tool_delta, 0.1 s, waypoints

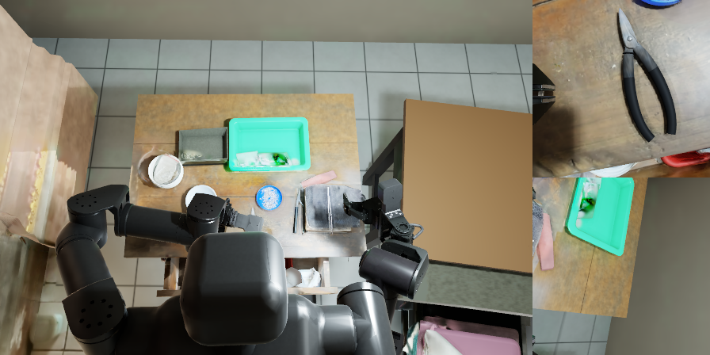R 274 1055 300, -25 59 77, 96 3 28, 107. L -123 1222 225, 0 100 0, -25 0 -97, 4. Camera 1259, 1 95 30, 100 -1 0

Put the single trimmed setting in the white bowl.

L497497494501500499496
